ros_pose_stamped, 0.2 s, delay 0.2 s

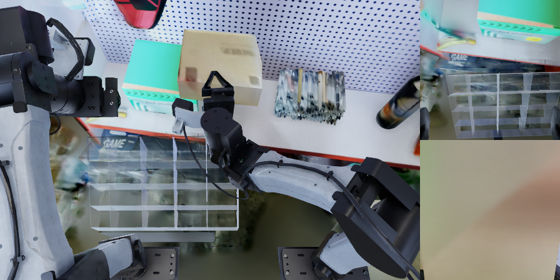R 375 35 221, 98 11 -15, 15 -3 99, 72. L 279 270 320, 48 -2 -88, -1 -100 1, 95. Camera -30 34 798, 42 1 -91, 0 -100 -2
right_pose: {position: {x: 0.3749, y: 0.0346, z: 0.2210}, orientation: {x: 0.517, y: 0.552, z: 0.496, w: 0.425}}
right_gripper: {position: 0.0724}
left_pose: {position: {x: 0.2794, y: 0.2702, z: 0.3197}, orientation: {x: 0.969, y: -0.005, z: 0.247, w: 0.008}}
left_gripper: {position: 0.0948}

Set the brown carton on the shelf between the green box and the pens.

right_pose: {position: {x: 0.3786, y: -0.0062, z: 0.2001}, orientation: {x: 0.568, y: 0.577, z: 0.442, w: 0.386}}
right_gripper: {position: 0.0572}
left_pose: {position: {x: 0.2793, y: 0.2701, z: 0.3197}, orientation: {x: 0.969, y: -0.005, z: 0.247, w: 0.008}}
left_gripper: {position: 0.0955}
